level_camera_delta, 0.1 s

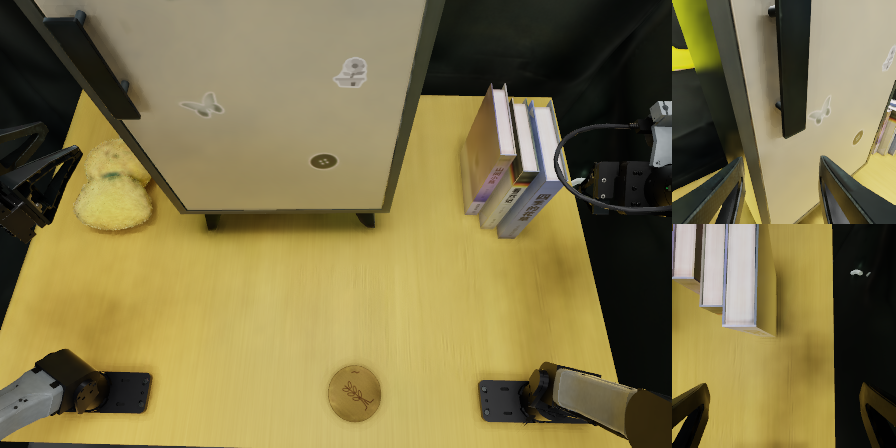R 406 542 294, -1 88 47, 100 2 -1, 98. L -299 376 257, 55 12 83, 83 3 -55, 50. Camera 855, 0 91 41, 100 0 0

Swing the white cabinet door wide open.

L503478488508503492499
